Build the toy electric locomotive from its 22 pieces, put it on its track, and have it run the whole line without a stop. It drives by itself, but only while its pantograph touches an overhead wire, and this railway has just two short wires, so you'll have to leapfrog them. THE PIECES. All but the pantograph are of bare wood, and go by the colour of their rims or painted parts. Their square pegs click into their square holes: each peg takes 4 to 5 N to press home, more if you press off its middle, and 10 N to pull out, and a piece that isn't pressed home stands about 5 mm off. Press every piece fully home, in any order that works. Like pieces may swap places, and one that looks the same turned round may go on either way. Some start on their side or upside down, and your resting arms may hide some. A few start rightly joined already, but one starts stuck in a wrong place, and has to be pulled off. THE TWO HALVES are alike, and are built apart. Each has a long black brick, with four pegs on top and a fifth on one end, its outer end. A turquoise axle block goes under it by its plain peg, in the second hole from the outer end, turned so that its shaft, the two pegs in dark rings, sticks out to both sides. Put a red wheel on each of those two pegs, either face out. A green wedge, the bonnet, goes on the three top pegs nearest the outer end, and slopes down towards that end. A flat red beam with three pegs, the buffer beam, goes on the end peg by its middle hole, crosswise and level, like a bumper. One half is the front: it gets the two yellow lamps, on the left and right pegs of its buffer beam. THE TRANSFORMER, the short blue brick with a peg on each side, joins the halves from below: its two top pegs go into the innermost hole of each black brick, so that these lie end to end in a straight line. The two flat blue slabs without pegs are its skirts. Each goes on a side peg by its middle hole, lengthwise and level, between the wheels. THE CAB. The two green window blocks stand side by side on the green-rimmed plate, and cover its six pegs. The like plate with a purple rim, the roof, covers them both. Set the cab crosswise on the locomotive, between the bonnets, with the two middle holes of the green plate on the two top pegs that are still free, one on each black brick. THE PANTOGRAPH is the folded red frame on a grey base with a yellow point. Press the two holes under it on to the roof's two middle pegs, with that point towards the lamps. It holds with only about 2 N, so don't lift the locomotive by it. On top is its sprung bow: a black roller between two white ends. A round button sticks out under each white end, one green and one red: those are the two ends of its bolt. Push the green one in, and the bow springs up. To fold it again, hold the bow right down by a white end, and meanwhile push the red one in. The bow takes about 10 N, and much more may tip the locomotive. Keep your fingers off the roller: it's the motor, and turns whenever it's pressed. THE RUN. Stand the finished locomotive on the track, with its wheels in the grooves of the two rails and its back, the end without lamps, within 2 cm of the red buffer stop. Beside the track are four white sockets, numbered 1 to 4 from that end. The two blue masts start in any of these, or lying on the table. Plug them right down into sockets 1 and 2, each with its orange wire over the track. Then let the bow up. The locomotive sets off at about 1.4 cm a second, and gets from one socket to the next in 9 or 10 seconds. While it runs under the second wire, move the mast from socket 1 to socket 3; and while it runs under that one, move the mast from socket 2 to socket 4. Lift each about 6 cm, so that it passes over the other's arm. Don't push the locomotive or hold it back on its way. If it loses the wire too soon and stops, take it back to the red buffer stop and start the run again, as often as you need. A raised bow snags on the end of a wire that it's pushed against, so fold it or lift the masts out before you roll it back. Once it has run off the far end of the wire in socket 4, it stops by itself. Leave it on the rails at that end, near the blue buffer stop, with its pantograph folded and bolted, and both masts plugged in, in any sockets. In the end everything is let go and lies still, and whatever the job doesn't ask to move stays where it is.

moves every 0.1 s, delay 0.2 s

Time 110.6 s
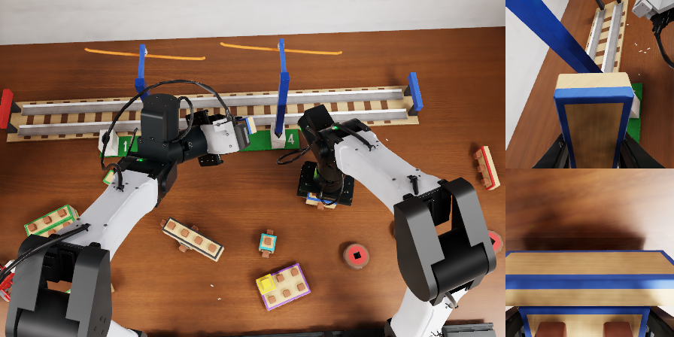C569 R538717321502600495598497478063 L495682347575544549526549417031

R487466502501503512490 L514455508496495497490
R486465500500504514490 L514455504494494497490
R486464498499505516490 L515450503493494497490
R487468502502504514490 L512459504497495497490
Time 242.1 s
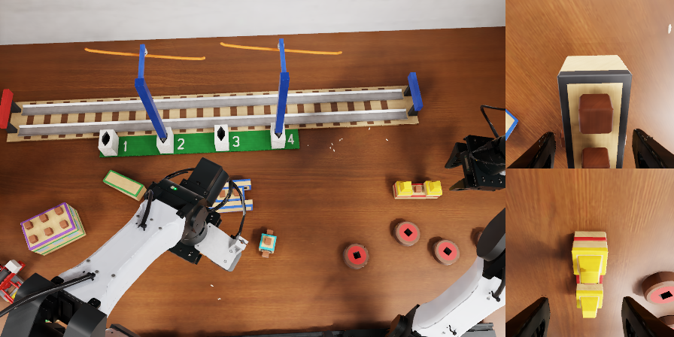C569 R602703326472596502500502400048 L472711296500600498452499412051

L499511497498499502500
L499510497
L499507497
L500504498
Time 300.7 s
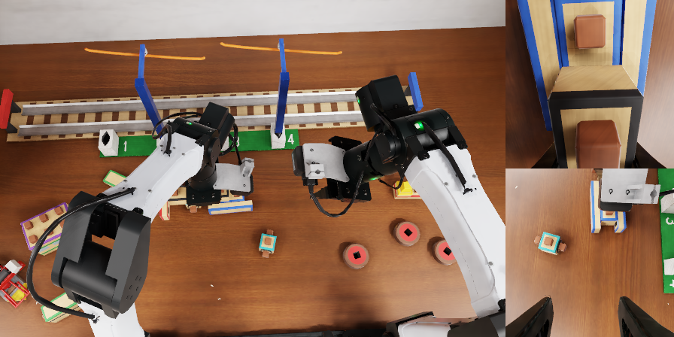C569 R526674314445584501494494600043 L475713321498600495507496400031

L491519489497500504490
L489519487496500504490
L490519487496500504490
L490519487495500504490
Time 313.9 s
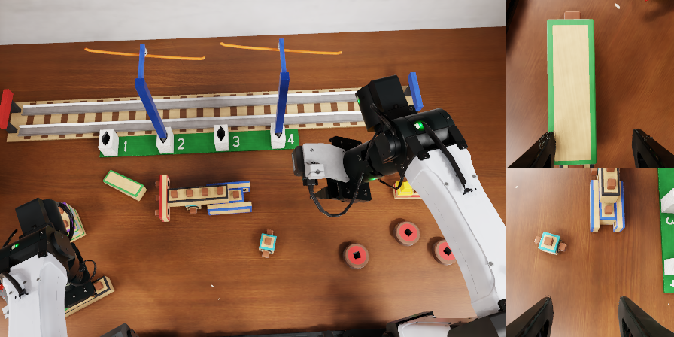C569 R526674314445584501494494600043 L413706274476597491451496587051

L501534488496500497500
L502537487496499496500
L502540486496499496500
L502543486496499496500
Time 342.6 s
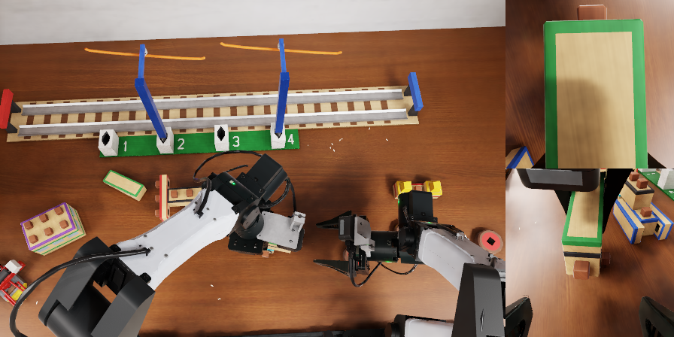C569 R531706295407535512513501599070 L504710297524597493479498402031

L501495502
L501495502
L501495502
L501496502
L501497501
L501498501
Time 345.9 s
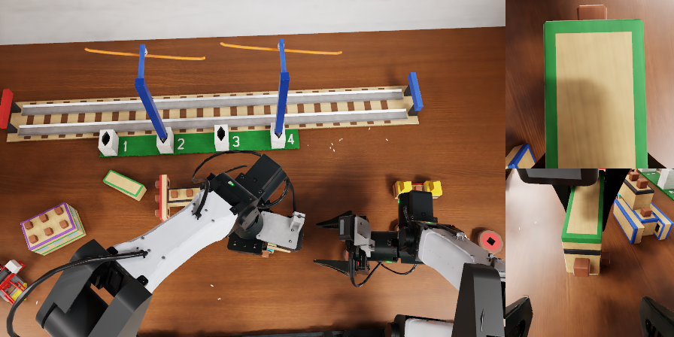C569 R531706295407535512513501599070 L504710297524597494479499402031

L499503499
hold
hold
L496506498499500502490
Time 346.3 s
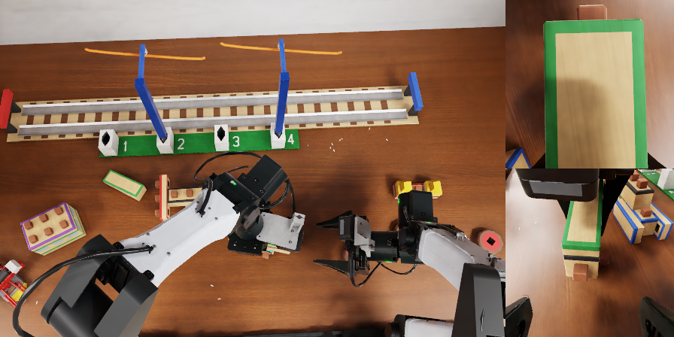C569 R531706295407535512513501599070 L504711297523597492479497402031

L493511497
L490515496499500504490
L487519494498499505490
L484520493498499507490
L482522492498499508490
L483522492498499508490
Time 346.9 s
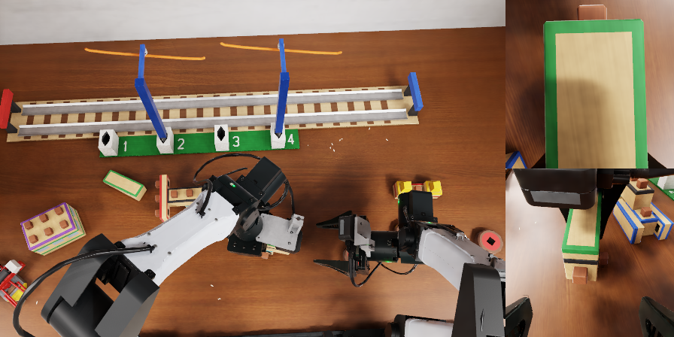C569 R531706295407535512513501599070 L504713297523597492479497402031

L483521492497499508490
L483521492497499509490
L483521492497499509490
L488515494498499506490
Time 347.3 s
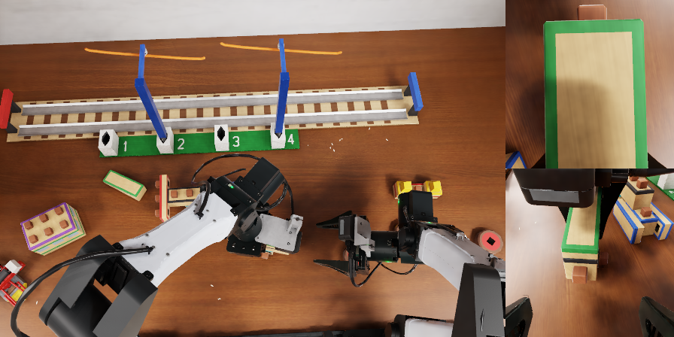C569 R531706295407535512513501599070 L503713297524597493479498402031

L494508497499499503490
L497503498499499501490
L501497500500500499490
L501498500
L501498500
L500498500
L500498500
L501498500
L501498500
L500498500
L501498500
L501498500
L500498500
L500498500
L501498500
L501498500
L500499500
L500500500
L500497500
L500494500501500498490
L500488500502500497490
L500482500502500496490
L500473500502500496490
L501467501502500497490
L505466505502500498490
L509467510503500497490
L510474510504500496490
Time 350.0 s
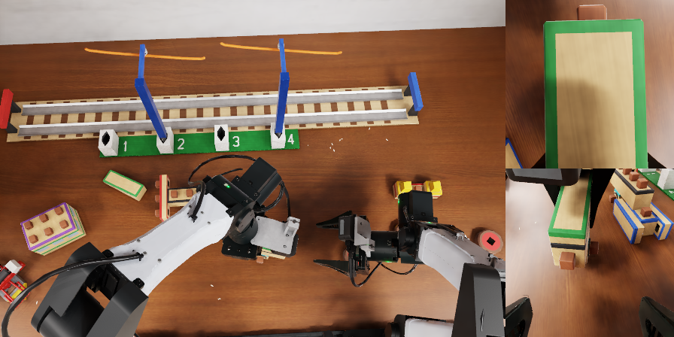C569 R531706295407535512513501599070 L501709294522597490479495402031

L508481507504500497490
L506486505504500497490
L507486506504500497490
L506486506504499497490
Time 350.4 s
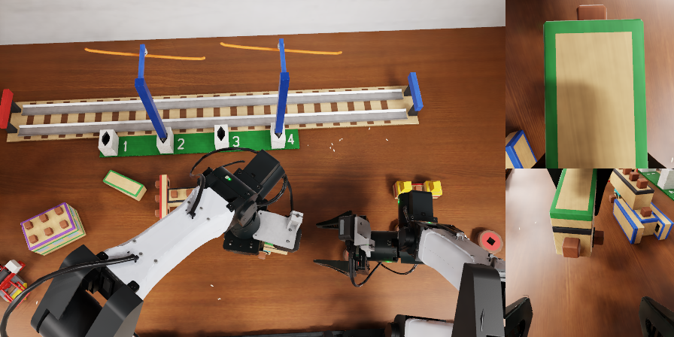C569 R531706295407535512513501599070 L502705296522597490479495402031

L506486506504499497490
L506486506504500497490
L506486505504500497490
L506486505504500497490
L506486506504500497490
L506486506504500497490
L506486506504500497490
L507486506504500497490
R500499502499501499480 L505485508504498497490
R501498505498502499480 L502485508503497497490
R503496510497503498491 L498484510503495498490
R505493516497504496500 L496481514504493497490
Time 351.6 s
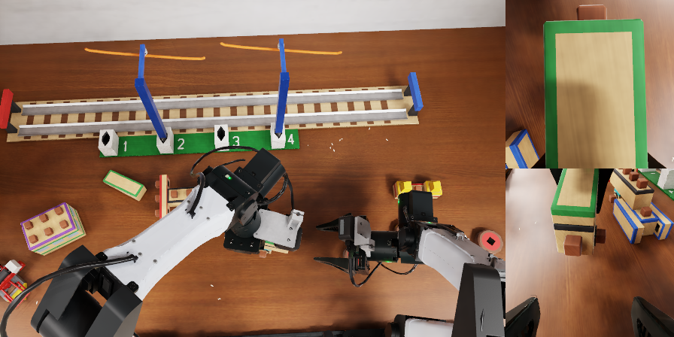C569 R531706295407535512513501599056 L502704296522597491479496402031

R508489524497506494500 L491477520504490497490
R510487527495508493500 L488475522504488498490
R512483532493512493500 L483472525504485498490
R514479534492514492500 L480470526504483498490
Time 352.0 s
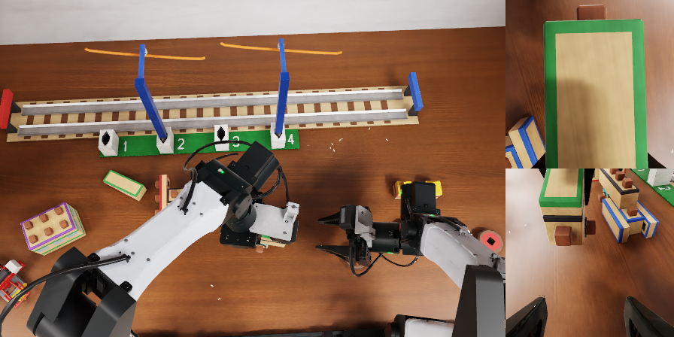C569 R532704300408538514516503599051 L500702299523597492484496401031

R513482529492513493500 L483473523504485498490
R514479528492514494500 L482472522505484498490
R515477528491516494500 L478471521504483498490
R516472530492517494500 L474469522504481499490
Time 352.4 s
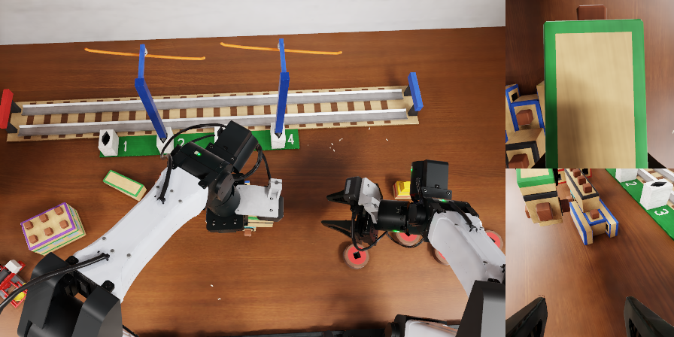C569 R536698310413544522527507596051 L493696305523597496499496400031

R518468530493518495500 L473467523505481499490
R519468528493519496500 L472467521505481499490
R518468526493519496500 L471469519505481499490
R520460527493522497500 L465466517505478499490
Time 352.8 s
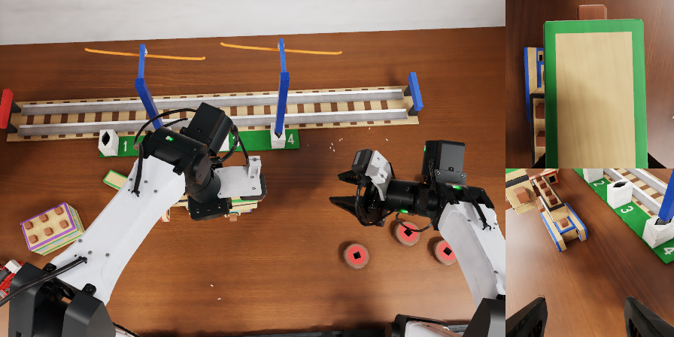C569 R540689319419550531542512590051 L485689311523597500516496401031

R522452528494525497500 L460462516505476499490
R523450524495525499500 L460464514505476499490
R522453519496525500500 L463468513506478499490
R519461514496522501500 L468474509505481499490
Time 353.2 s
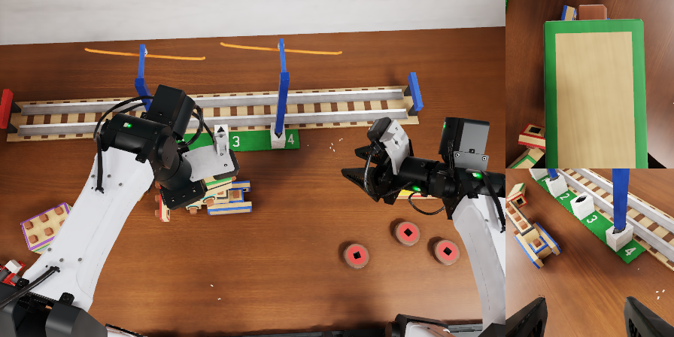C569 R546676327428554543559515579051 L473681315522597506538497407031

R519461511496522502500 L467480507504481500490
R519458510497522502500 L465484506504479500490
R517461508499520502500 L469487505504481500490
R517462506500519503500 L466493503504480500490
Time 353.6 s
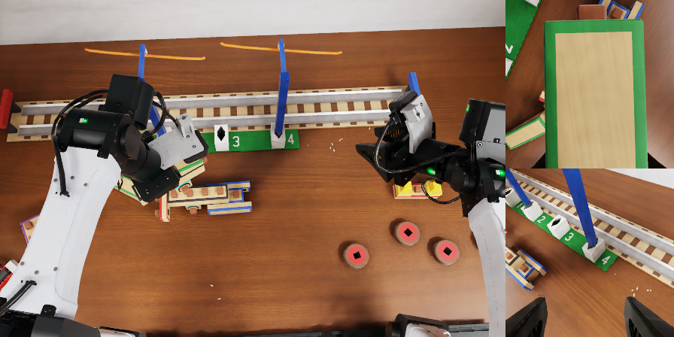C569 R551663332437555555573519565051 L461675317520597512555498417031

R517464504499519504500 L462498501504478500490
R514472503499515503500 L469501499503482501490
R514477503498516503500 L469507495501482501490
R516481503495517504500 L467512495501480500490
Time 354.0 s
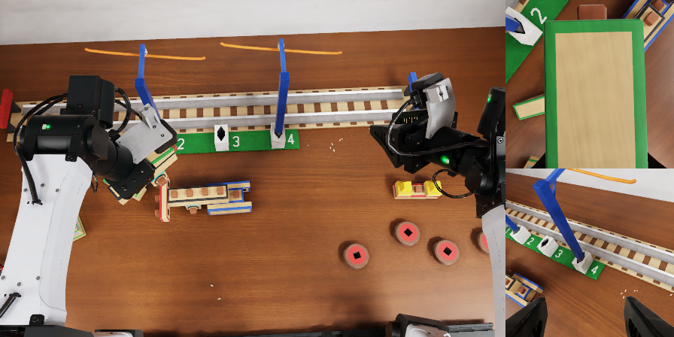C569 R555653333445553564582523552051 L450674319517597519571501430031

R515484503496516504500 L470510495500482500490
R517489505494517504500 L469511492500481501490
R518496506491518506500 L466512491502480501490
R516497506493516505500 L471510491501482501490
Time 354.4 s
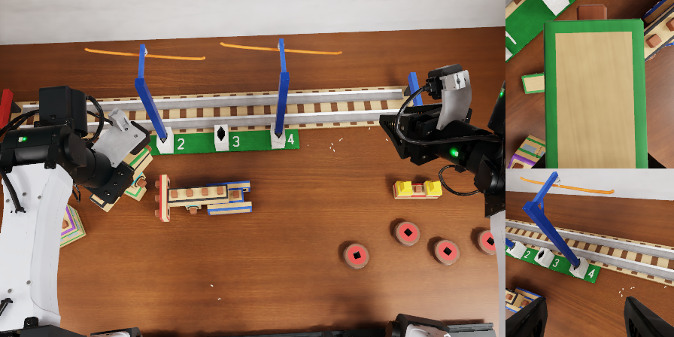C569 R558649334451554568587529540051 L441677318514597522582501443031

R517503508491517505500 L470510488501481501490
R518508508488518506500 L468512488501479500490
R516506508490516504500 L472510488501482500490
R518509508489517505500 L473511487501482501490
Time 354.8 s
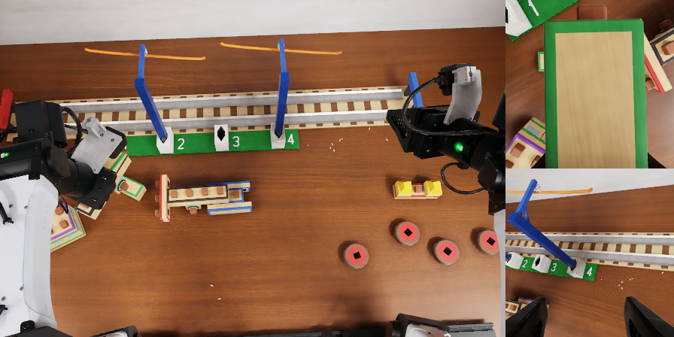C569 R561649335456558569589538525051 L431681316509596525591502460031

R519511508488518505500 L473511485501482501490
R521517508486520506500 L472511483501481501490
R521520508484522506500 L475510484501483501490
R522522507484522506500 L483508488501486501490
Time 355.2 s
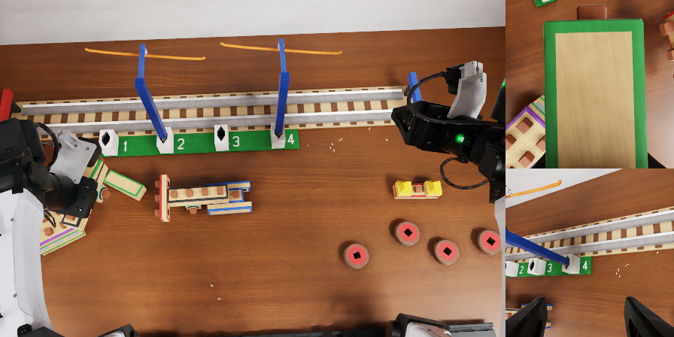C569 R564654336462565566589546506051 L422685312504596527597502477031

R522521507484523506500 L487506490501489500490
R522522505484523505500 L492503493501492500490
R522522504485523504500 L495501495500495501490
R522522503485523503500 L498500497501497501490
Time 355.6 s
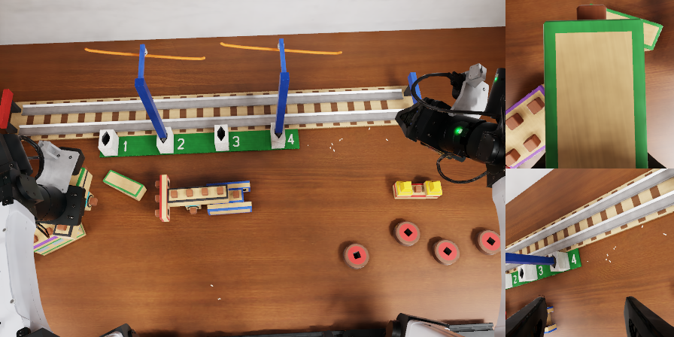C569 R569662337468574559583551480051 L416688309501596528599502489031

R522523502485523503500 L498500498501497501490
R522523501485524503500 L498500498501497501490
R523523501485524502500 L498500498501497501490
R523523499485524501500 L498500497501497501490
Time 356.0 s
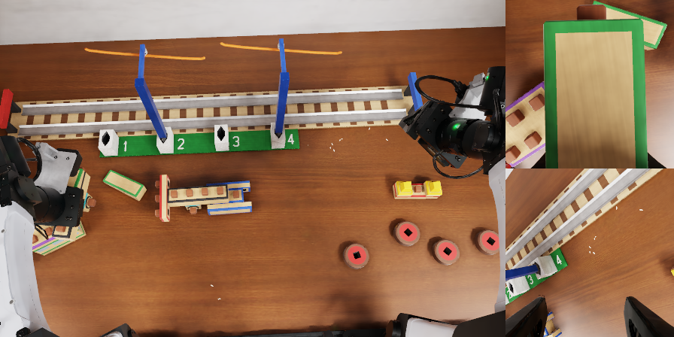C569 R573671337474582551574551456051 L416688309501596528600502490031

R523523499485524500500 L498500497
R523522497485524500500 L498500497
R523522497485524499500 L498500498
R523522496485525498500 L498500498
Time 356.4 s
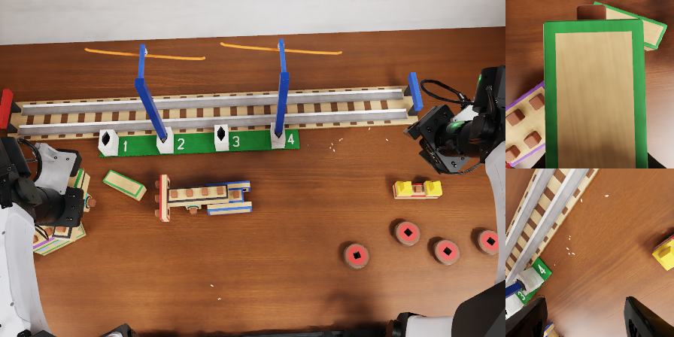C569 R576679335480589540560544433051 L416688308500596528600502491031

R523522495485525497500 L498500498
R523522494485525496500 L498500498
R524521493486525496500 L498500498
R523521492486525495500 L498500498
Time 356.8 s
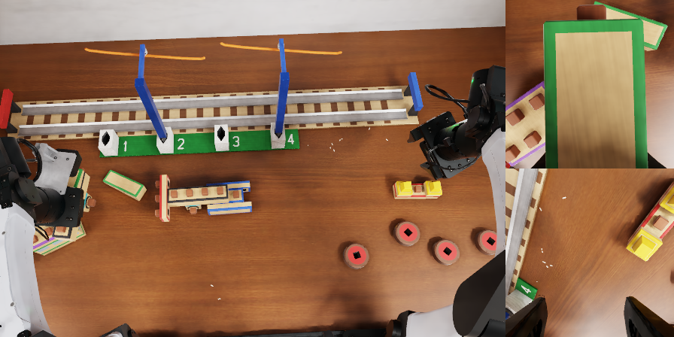C569 R580687333485595527543531415051 L416688308500596528600502491031

R523520491486525494500
R522518491486523493500
R522517491487522492500
R520514492490519492500
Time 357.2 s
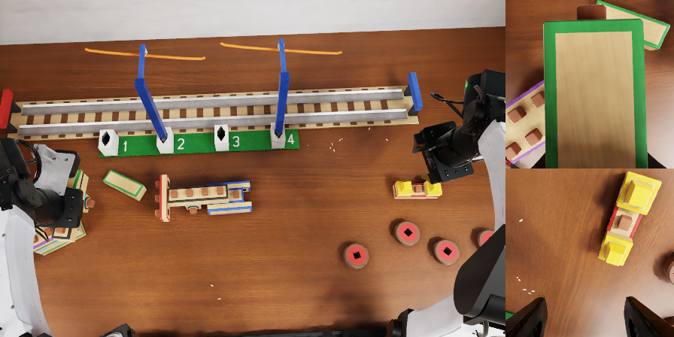C569 R584694330490599514523516404051 L415688308499596528600503493031

R519512493491516492500
R516512495493512493500
R514513497495509494500
R512512498497506494500
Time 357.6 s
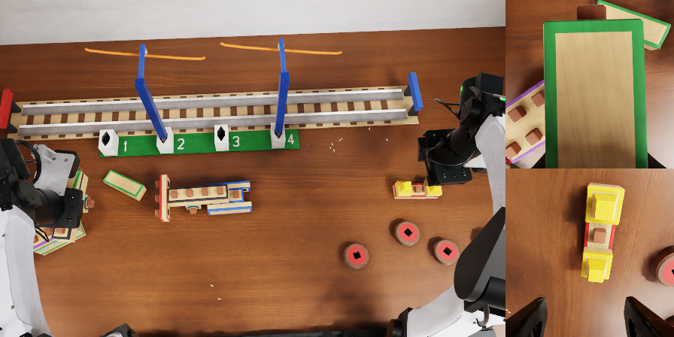C569 R587699327494600504507505400051 L415688308499596528600503493031

R510512497497505495500
R509514496497504495500
R508517493496503496500
R507518492495502496500
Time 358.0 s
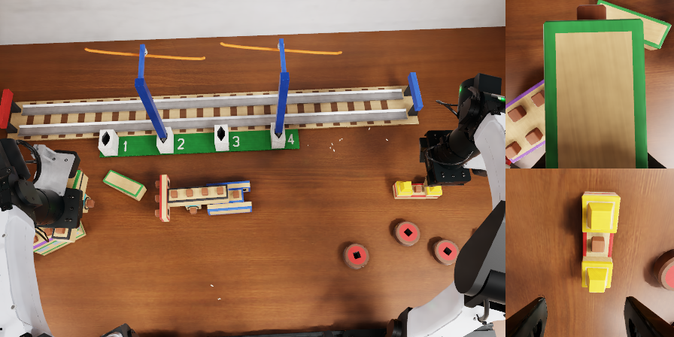C569 R588701328496600504502504400051 L415688308499596528600503493031

R507517492495502496500
R507514492496502496500
R507511492496501496500
R507509492496501496500
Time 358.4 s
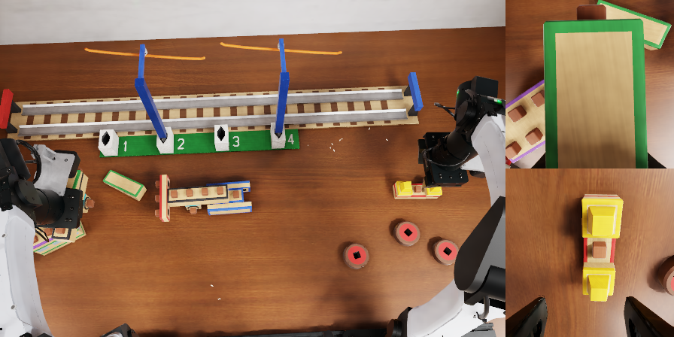C569 R588703328496600503501503400051 L415688308499596528600503493031

R507509493496501496500
R507509493496501496500
R507509493496501496500
R507508493497501496500
R507508493497501496500
R506507494497501496500
R505506495497501497500
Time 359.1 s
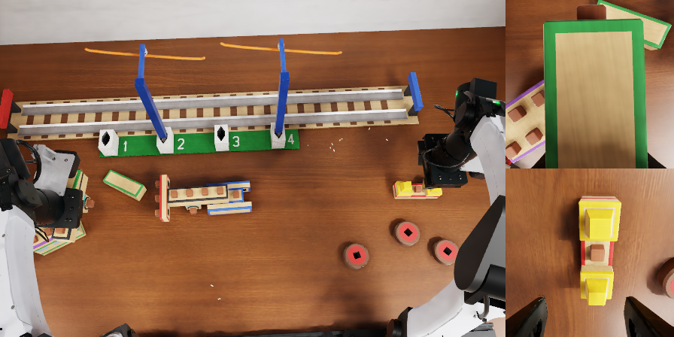C569 R589704327497600503501503400051 L415688308499596528600503493031

R505506495497501497500
R505506495498501497500
R504505495498501497500
R504505495498501497500
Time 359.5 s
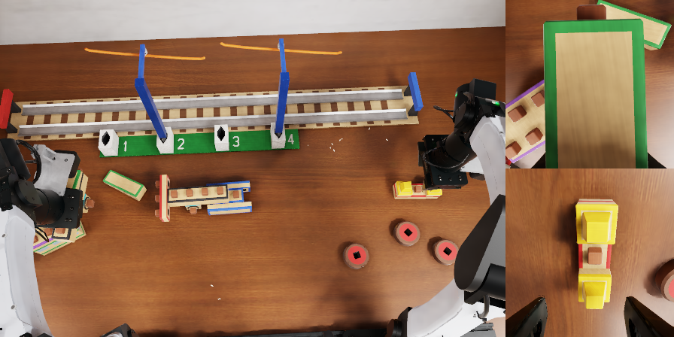C569 R589705327497600502501502400051 L415688308499596528600503493031

R504504495498501498500
R504504495498501498500
R504504495498501498500
R504504496498501498500
R504504496498501498500
R503504496498501498500
R503504496
R503504496
R503504496
R503504496
R502503497
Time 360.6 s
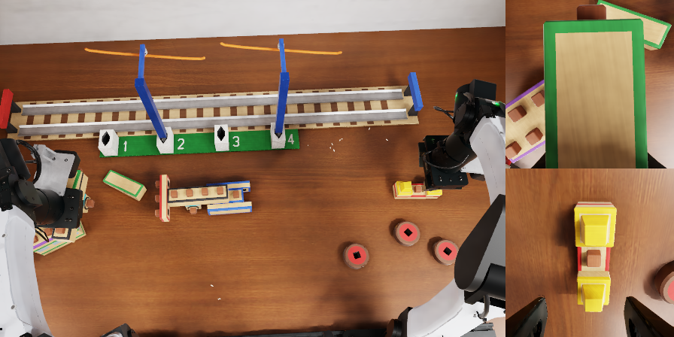C569 R590705327498600502501502400051 L415688308499596528600503493031

R502502499
hold
hold
hold
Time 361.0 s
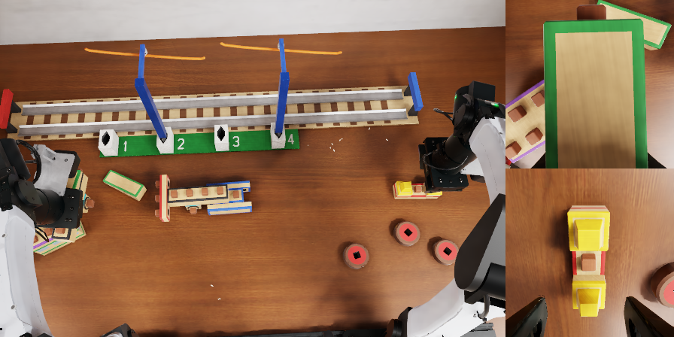C569 R590706326499600500500500400051 L415688308499596528600503493031

hold
R500503500
R500506500
R500513499
R500518499
R500523498
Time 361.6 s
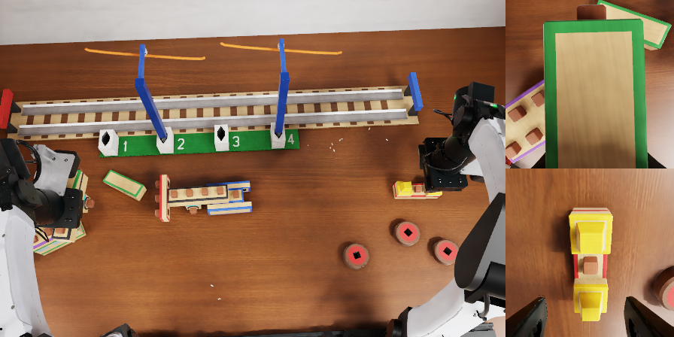C569 R590707326500600501500501400051 L415688308499596528600503493031

R499523497
R499516497
R499513497
R500512499
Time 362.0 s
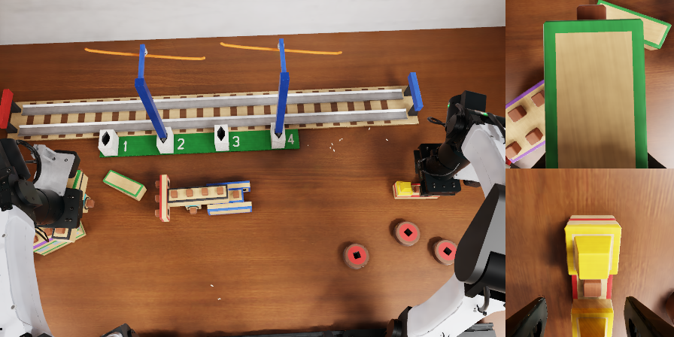C569 R590714326500600501500501400051 L415688308499596528600503493031

R500513498
R500512498
R500508498
R499507499
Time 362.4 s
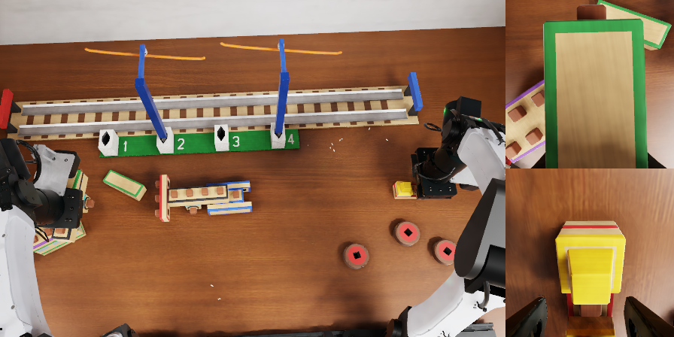C569 R591719326500600501500501400051 L415688308499596528600503493031

R499507499
R499509499
R499508498
R499505498
